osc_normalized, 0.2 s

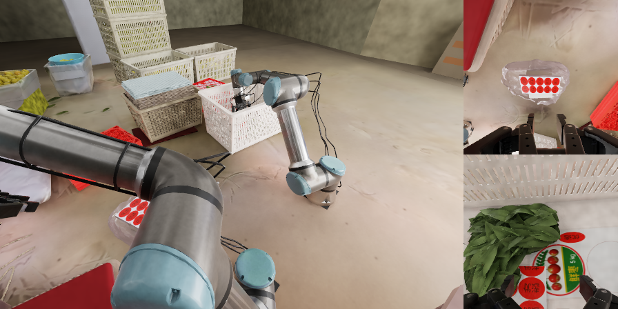R 682 -492 107, -27 4 -96, 28 96 -4, 87. L 436 626 450, 16 -55 -82, 96 28 0, 34. Camera -111 530 846, 51 -58 -64, -75 -66 1

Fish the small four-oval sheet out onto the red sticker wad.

[-0.003, -0.004, -0.074, -0.001, 0.000, -0.004, -0.09, 0.000, 0.000, 0.000, 0.000, 0.000, 0.000, 0.23]
